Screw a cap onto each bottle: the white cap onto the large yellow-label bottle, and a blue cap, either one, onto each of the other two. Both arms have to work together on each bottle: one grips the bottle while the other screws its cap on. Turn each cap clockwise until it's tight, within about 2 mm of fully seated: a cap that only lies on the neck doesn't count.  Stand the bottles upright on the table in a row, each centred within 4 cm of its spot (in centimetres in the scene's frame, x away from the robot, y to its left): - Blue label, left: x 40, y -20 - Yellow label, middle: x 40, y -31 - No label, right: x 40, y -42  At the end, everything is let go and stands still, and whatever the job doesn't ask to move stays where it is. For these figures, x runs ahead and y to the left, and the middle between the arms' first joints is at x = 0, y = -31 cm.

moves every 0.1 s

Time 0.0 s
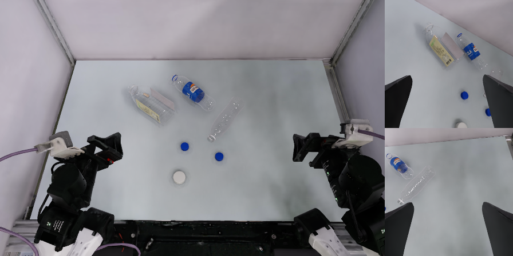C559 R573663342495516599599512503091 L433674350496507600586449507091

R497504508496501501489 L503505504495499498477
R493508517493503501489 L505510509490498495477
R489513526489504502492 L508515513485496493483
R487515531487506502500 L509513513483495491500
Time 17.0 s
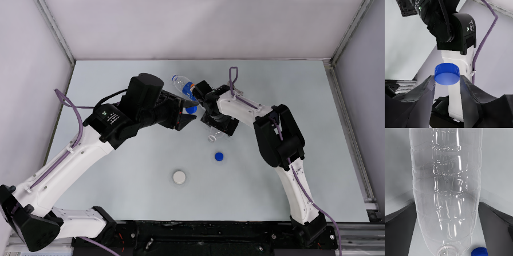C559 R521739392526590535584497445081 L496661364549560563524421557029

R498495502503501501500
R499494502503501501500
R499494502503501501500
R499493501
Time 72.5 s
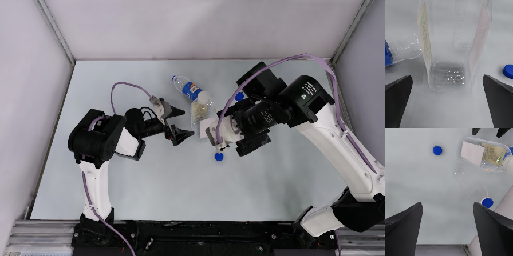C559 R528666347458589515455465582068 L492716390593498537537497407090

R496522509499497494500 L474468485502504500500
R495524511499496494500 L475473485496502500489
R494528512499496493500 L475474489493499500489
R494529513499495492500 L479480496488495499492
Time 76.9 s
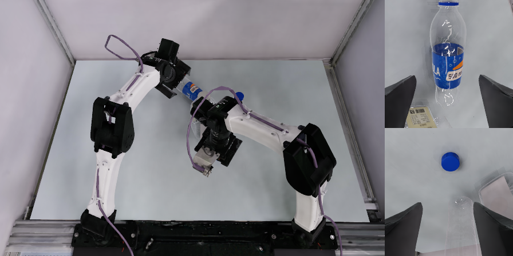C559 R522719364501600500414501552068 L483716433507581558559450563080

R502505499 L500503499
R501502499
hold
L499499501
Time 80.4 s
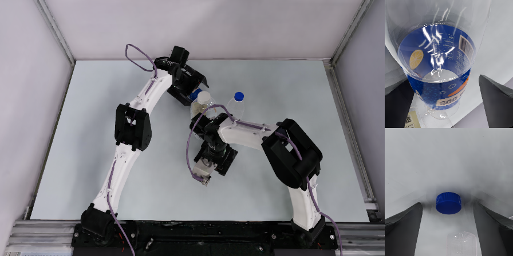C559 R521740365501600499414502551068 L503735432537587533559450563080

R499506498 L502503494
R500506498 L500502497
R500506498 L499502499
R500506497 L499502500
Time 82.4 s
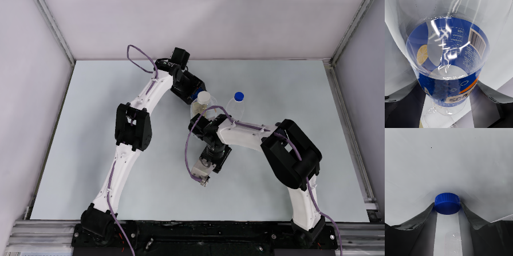C559 R520740366501600502414500551029 L504736431539587531560451563050

R502491496497500499490 L487486500
R502479496 L477476500
R502467497 L467467500
R502456496498500500490 L461452503503501500490
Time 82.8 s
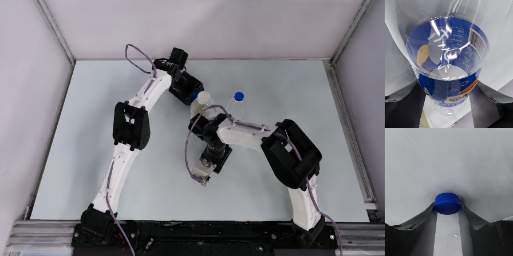C559 R521739365503600499414503551029 L500736429538588529561453564050

R500446499500500502490 L458438507507501500490
R500440498501500504490 L465422508513503500490
R501446498502500504490 L480428506514504499490
R501442498503500506490 L486421504517506499490
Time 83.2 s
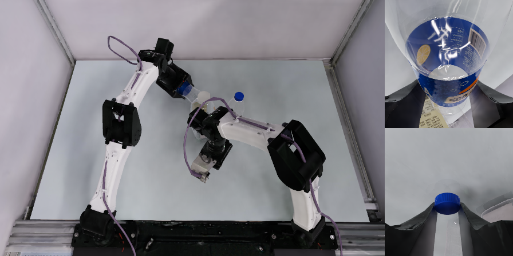C559 R520732364503600498414503551029 L490726431536588532562452562050

R502442497503500506490 L489420500519507501490
R502438496503500507490 L487418497521508502490
R500433495504500509490 L488414492523509504490
R501443496504500508490 L490428496520507502490
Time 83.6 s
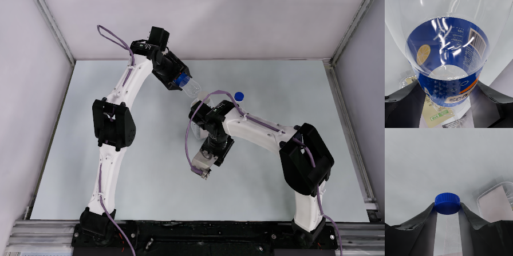C559 R520721363498600499414498551029 L488707429537583541568445549050

R502444494503500508490 L493425497523507503490
R503445493503500508490 L495427493525508504490
R503440492504500509490 L497426486527510506490
R503435491505500511490 L501419480530513506490
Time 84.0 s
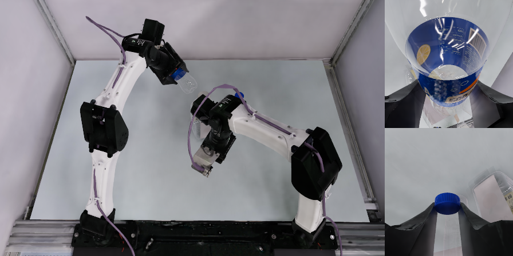C559 R519712362493600500414494551029 L485693424536579550574443537050

R504444493505500509490 L504427488527511503490
R504445492504500509490 L504428487528511503490
R505447491504500509490 L503439483528511505490
R505443489504500511490 L502446475528512508490
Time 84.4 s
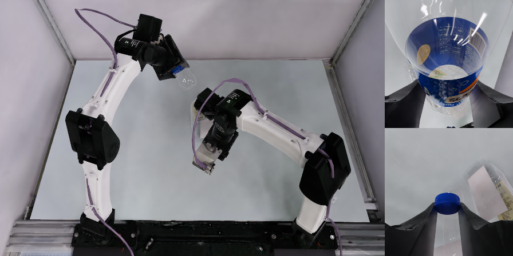C559 R519704360487599502415488551029 L486680417538571559580443517050

R506438488505500512490 L504445468530514508490
R506435488505500513490 L506442468533515508490
R507438488505500513490 L505452467534516508490
R508441487505500513490 L505463469533516509490
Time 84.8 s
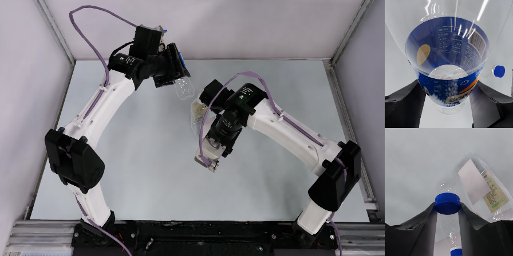C559 R518693358479598505416480550029 L487673404541564565586448496050

R509444486504500512490 L505477470532516510490
R509444487504501513490 L506484472531516510490
R508446488505501513490 L505491474530516510490
R509449488505501512490 L505493476530516510490
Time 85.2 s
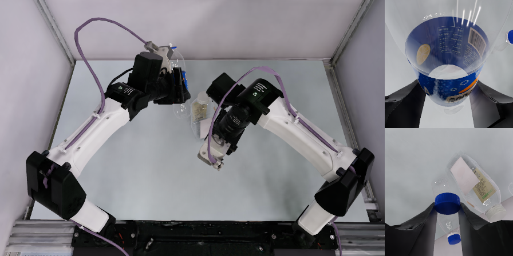C559 R518683356470595506417471548029 L488678389546556569588464470050

R509457489504501510490 L505486488526512506490
R508458490504501510490 L506488490525512506490
R508458490504501511490 L506492490525513506490
R508461491504501510490 L505494491522511505490
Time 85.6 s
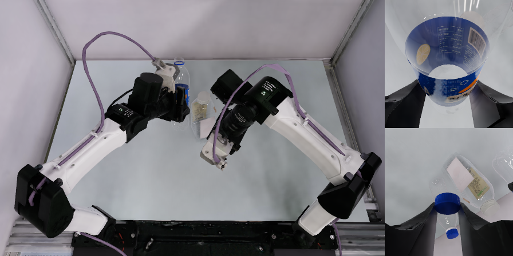C559 R518678354466594506419467548029 L488685381550552570586479454050

R508459491504501511490 L505498487522512506490
R508460490505501511490 L506497489523513505490
R507463491504502510490 L506496492521511504490
R507464491505502510490 L506499490521513505490
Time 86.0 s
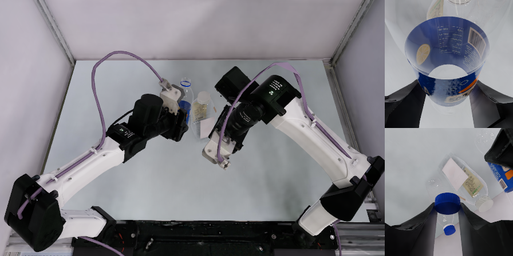C559 R517674353461592507420463547029 L487694373554550568581493442050

R505464492505502510490 L508499491522514506490
R506466492504502509490 L507497493520512504490
R503468493505501510490 L508500491520513505490
R502470492505501510490 L509499492521514505490
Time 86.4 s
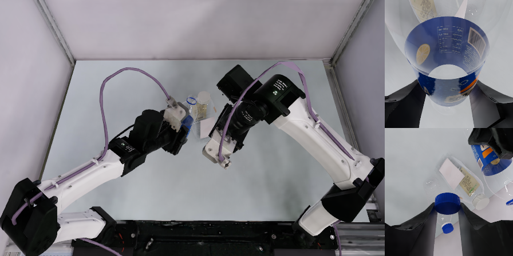C559 R517672352459591508421460547029 L487702367558548566573507432050

R503472492504501509490 L509495494519512504490
R500476494504501509490 L510495494519512504490
R499480496504501509490 L512490497519511503490
R498482496504501509490 L511492496518511503490
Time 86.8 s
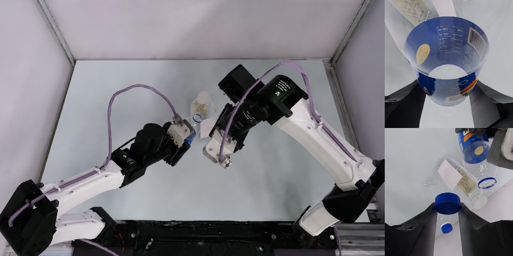C559 R516671352457590508422459548029 L488709362561548563562520424050

R499482496504501508490 L510488498516509501490
R498483496505501508490 L511485500515507500490
R497483496505501507490 L511483501514506499490
R497485496505501507490 L512483501513506499490
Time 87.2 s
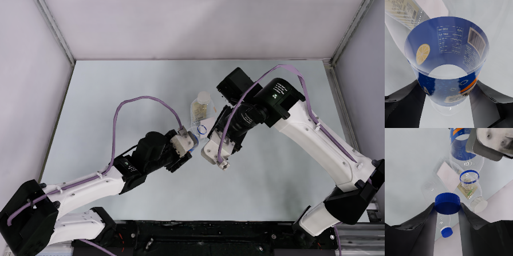C559 R515673352456589508423458548029 L489713359564547561554529421050

R498484497505501507490 L510484501511506499490
R499484499505502507490 L510484502511505498490
R500483499505502506490 L510484501511505498490
R499482499505501507490 L510485500510505498490
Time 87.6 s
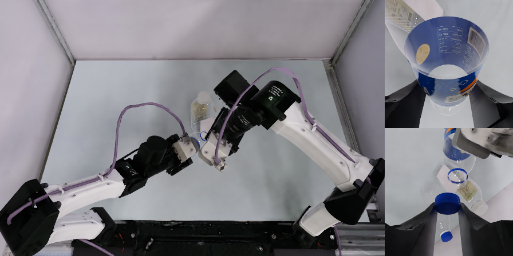C559 R514675352455589507423458548029 L490714357565547560548535420050

R500481498505501506490 L510483502509504497490
R502482498505501506490 L509481505508502496490
R503479498505501506490 L508480506507501495490
R503479498505501506490 L508480506507501495490
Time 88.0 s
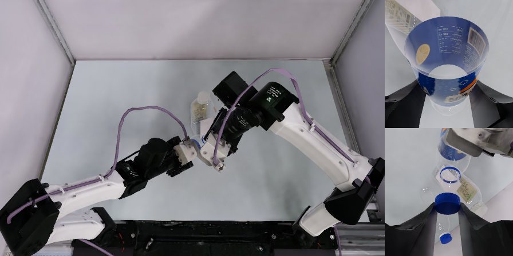C559 R513676352455589507423457548029 L490715356565547559546537419050

R503478498505502506490 L508480506506501494490
R503478498505501506490 L508480506506501494490
R503480498504501505490 L507482505505501495490
R502485498503501504490 L506486504504501496490
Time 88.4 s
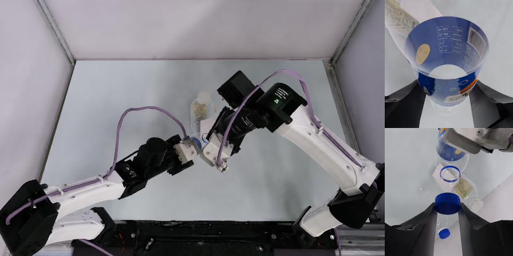C559 R514673352452587510425454547029 L491712357567544560547539421050

R500491500 L504491503502500497490
R499496502 L503494502
R499497502 L502496501
R499498502 L502498501
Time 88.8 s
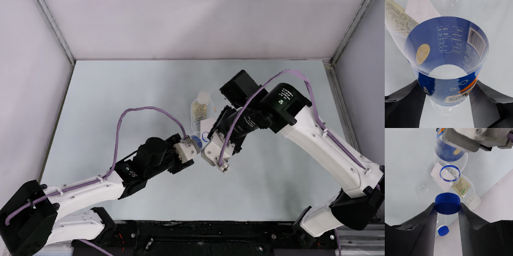C559 R514670351451586512426451547029 L492711358568541561547540421050

L502498501
L501498501
R500502501 L501498501
R499502501
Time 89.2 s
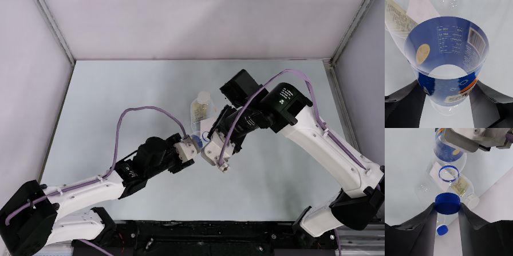C559 R514670351450586512426451546029 L492710358568540561547540421050

R499502500
R499502500
R499502500 L500502499
R500502501 L499502499
L499502499
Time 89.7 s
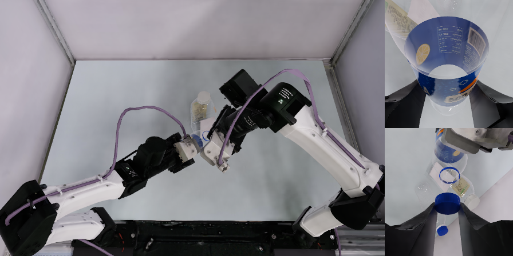C559 R514670352451586512426451547029 L492709358568540561548540422050

L500502499
L500502499
L500502499
L499502500
L499502500
R496504500
R491507500
R489512501 L499502500
R488516502
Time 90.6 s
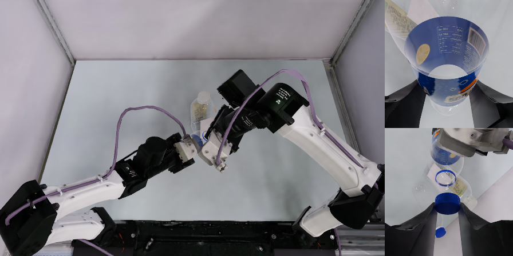C559 R512671352450586512426450546029 L492709358568540561548539421050

R491519502
R493519503
R494518503
R494517502
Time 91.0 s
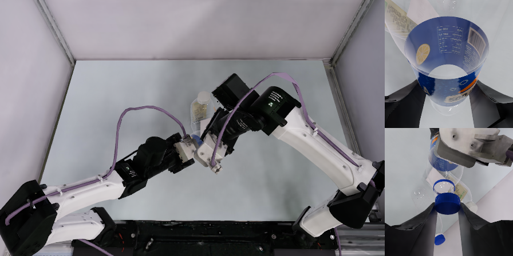C559 R509674352449585511427450546029 L492710358568540561548539421050

R496515502
R497514502500501497490
R497515502500501497490
R498516502500501497490
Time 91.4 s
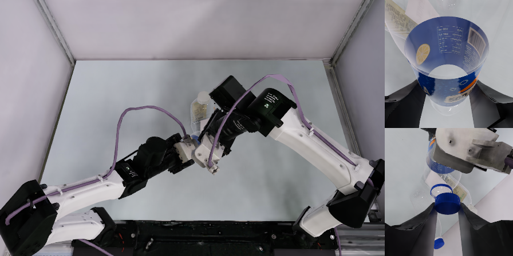C559 R508676353449585511427450546029 L492710358568541561547539421050

R498515501494511499490
R499513502488521500490 L501497501
R499511502483530502490 L502495501
R498509502480534503490 L502494501
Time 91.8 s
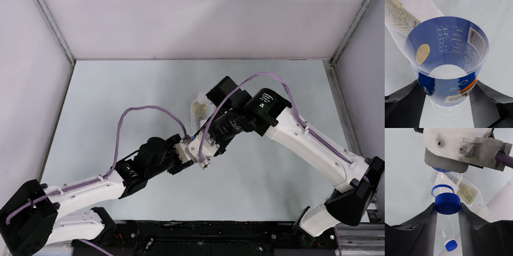C559 R508678353450586512434454559029 L491712358566544561547539421050

R498506500479536504490 L504492502503501497490
R498506499478536504490 L505492501503502497490
R500507498483527502490 L505492501503502497490
R502509498488518500490 L505492501503502497490
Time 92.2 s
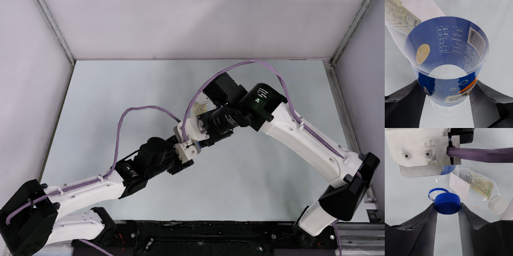C559 R506677353449585513461463584029 L491712358565544562548539421050

R503510497492510498490 L505492501502502497490
R503510498495505497490 L505492501502502497490
R502509499496503497490 L505492501502502497490
R502510500497502497490 L504493501502502497490
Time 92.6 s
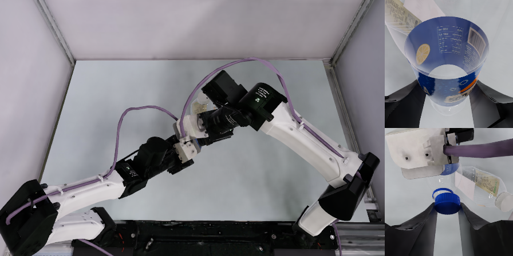C559 R507677352449585513466466588029 L491712358565544562548539422050

R502509500497501497490 L504494500502502498490
R501508500498500498490 L505494500502502498490
R500506500 L505493499502502498490
R497503500 L505493500502502497490
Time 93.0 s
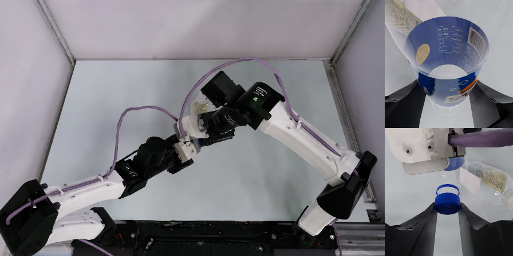C559 R509679352453587512466469589029 L491711358566542562548540422050

R494501500 L504495499
R494500499 L502499499
R494500499 L501499499
R494500499 L501499499
R495500499 L501499499
R495500499 L502498499
R495500500 L502498499
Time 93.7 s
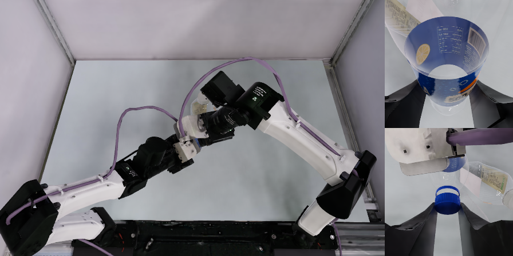C559 R509680352453587512466470589029 L491711358567542562548540422050

R495499500 L502497499
R495499500 L502497499
R495499500 L502497499
R495499500 L502498499
R495499500493512504505 L502498499
R495499500485525506500 L502498499
R495499501478537507500 L502498499
R495499502474544508500 L501498500
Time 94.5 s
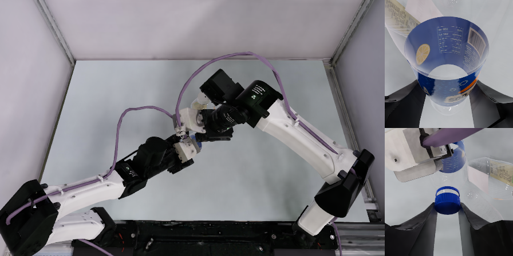C559 R508680352452587512481476595029 L491711358567542562548539422050

R495499502472547509500 L501498500
R495499502471549509500 L501497500
R495499503471550509500 L501497500
R496499503471551509500 L501497500
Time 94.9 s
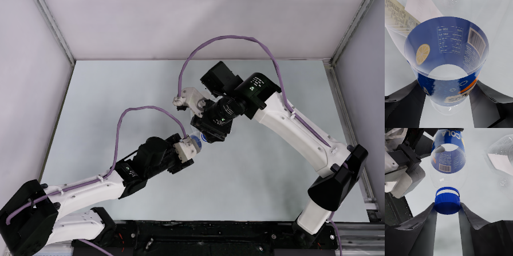C559 R508680351452587510525502597029 L491711358567542562548539421050

R496499504471551508500 L501497500
R496498504471551508500 L501497500
R496499505471551508500 L501497501
R497499505472551507500 L501497501
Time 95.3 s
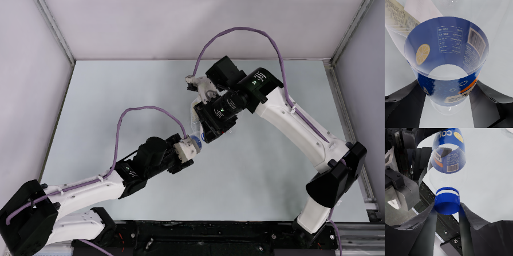C559 R507680350450586509563529572029 L491711358567542561547539421050

R497499506472552507500 L501497501
R498501506472552507500 L501498501
R498501507473552506500
R500500508474551506500
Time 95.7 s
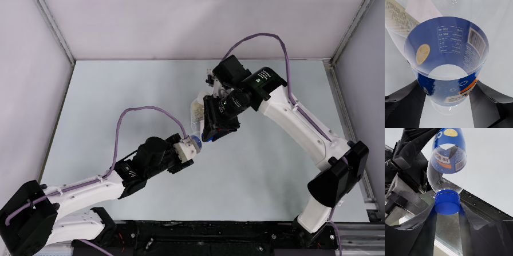C559 R506680349449585507585550518029 L491711358567541561547540421050

R501499508474552505500
R502500509474552504500
R502501508474552504500
R502501509473553504500
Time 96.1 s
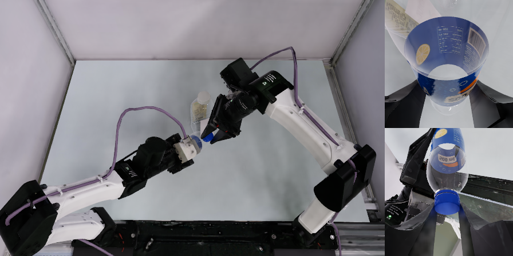C559 R505679349447585508579552467029 L491711358568541561547540421050

R505497509481540502500
R508493509488528500500
R508494508495516498500
R508495507498511498500
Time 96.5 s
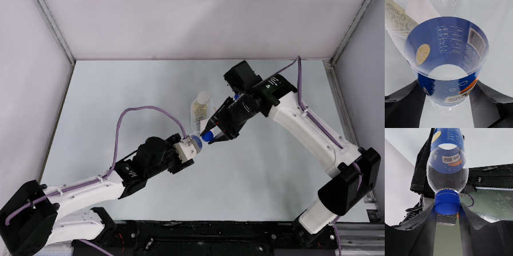C559 R505678350447585508567547443029 L492710358568541561547539421050

R508495506500508498500
R508495506501507498500
R508495506502506497500
R508496506502506497500
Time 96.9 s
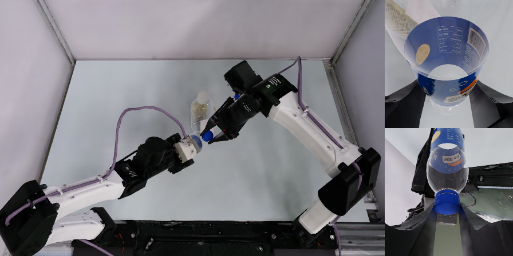C559 R505678350447585508566547441029 L492710358568541561547539421050

R508496506502506497500
R508496506502505497500
R507496505502504497500
R507497505503503497500 L498502500
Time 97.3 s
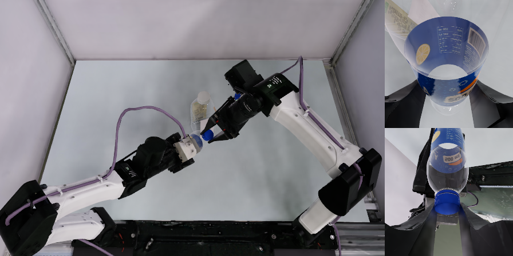C559 R505677350447585509565546440029 L492709358568539561548539422050

R506499504502502498500 L497504500
R506501504502502498500 L497506499498499503490
R505502504 L496507499498499503490
R504502504 L496507499498499503490
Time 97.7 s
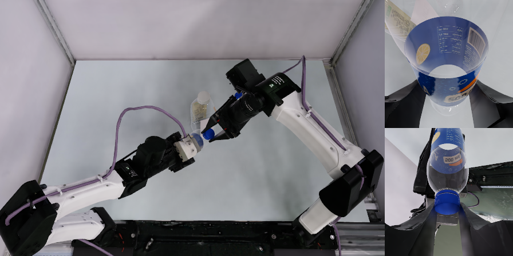C559 R505676350448585510564547439029 L493708359569538562548540422049

R503503503 L496508498498499503490
R503503503 L496509498497499503490
R503503503 L496508498497499503490
R502503502 L496508498497499503490
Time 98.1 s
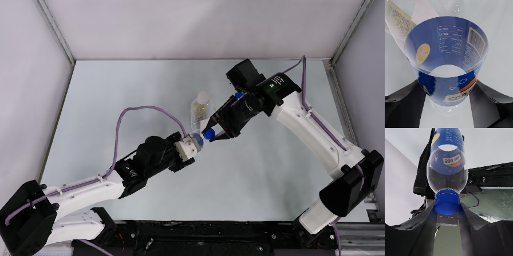C559 R506676351448585511564547439029 L493708359569538562548540422049

R502503502 L496508498498499503490
R501502501 L496508498498499502490
R501502501 L497508498
L497508498
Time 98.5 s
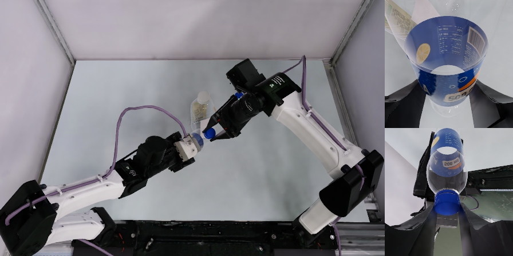C559 R506677351450585512564546439029 L492708359568539562548540422049

L497507498
L497507498
L497507498
R499500498499499501520 L497507498
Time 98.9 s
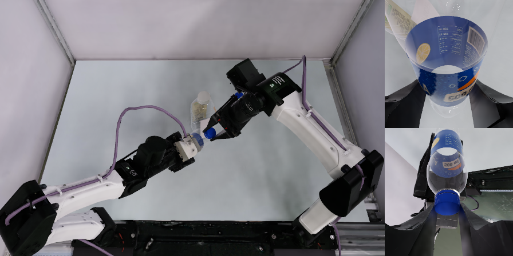C559 R507677352450586513564546439031 L492708359568539562548540422049

R499500498499499501520 L497507498
R498500497499498501516 L497507498
R494498492498496503500 L495507500
R492497490497496503500 L495506501
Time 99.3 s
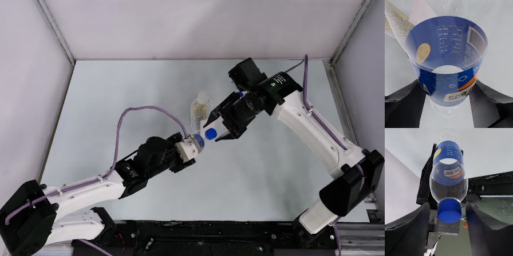C559 R508678354453587516563546438048 L493708358569539561547540422049

R492497491497496503500 L495506501
R493497492498496503500 L495506500
R498492492498497502500 L496506500
R503487493 L497505500
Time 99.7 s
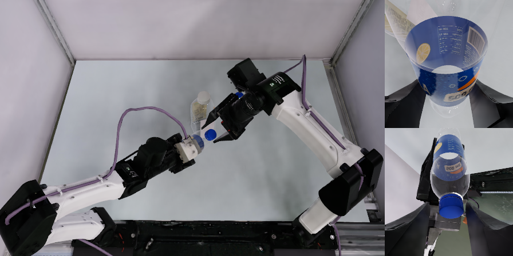C559 R507678353451586513564546438048 L493709358568540561547540421049

R512475493 L498503501
R520462493 L498502501
R525454492 L495502508499501498490
R531454492 L492501515498501494490
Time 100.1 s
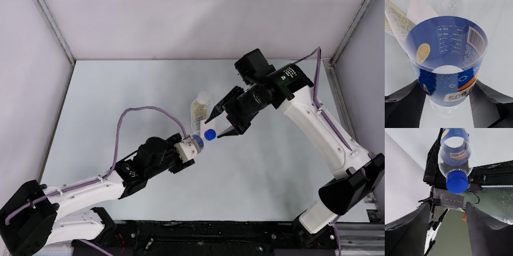C559 R510667352448584514563549440048 L491710359568540561548539421049

R526469490498500498500 L493501515498502494490
R527477490498501497500 L495498522499505488490
R529482491498503497500 L498494527500508483490
R531484496501505497500 L494492537500509478490
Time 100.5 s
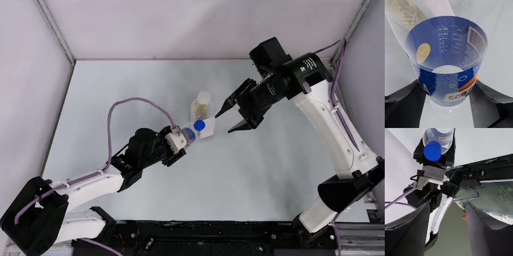C559 R517659351449585515563549439048 L486713367570538561552531421049

R532485500504507498500 L493489540500510476490
R525490498504505498500 L502484528502512478490
R526491499507506498500 L505480527504513477490
R528495501508508497500 L506475531505514475490
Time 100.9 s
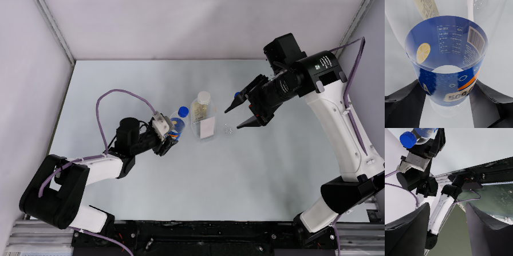C559 R522657352450584520560550438048 L481716377577529557554517418049

R526499503507508497500 L505475530506512478490
R526502510510510497500 L502476537506511478490
R524503514512510497500 L505474534507512479490
R521503514511509497500 L507475529507511482490
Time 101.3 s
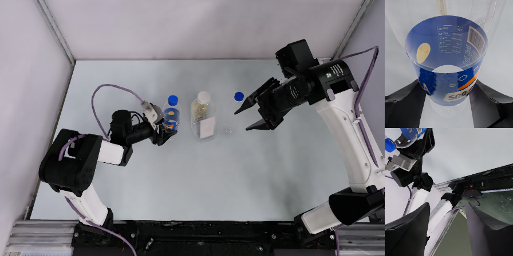C559 R529660353454584527556551435048 L479717387584514552552505415049

R521502516512510498500 L506482525506509485490
R520502517513511498500 L508483519506508487490
R520504516512511498500 L510486519506508489490
R517500515511509498500 L507489516505506491490
